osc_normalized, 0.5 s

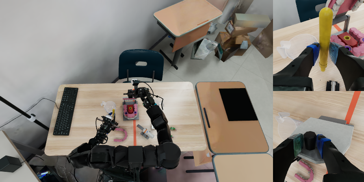R 464 33 207, 37 46 -81, 25 -89 -38, 19. L 336 153 154, 91 -33 -24, -37 -92 -11, 16. Camera -113 7 1295, 49 -2 -87, -2 -100 1

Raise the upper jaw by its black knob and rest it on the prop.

[0.000, 0.000, 0.000, 0.000, -0.001, 0.001, 1.00, 0.008, -0.071, -0.033, -0.181, -0.142, 0.105, 1.00]
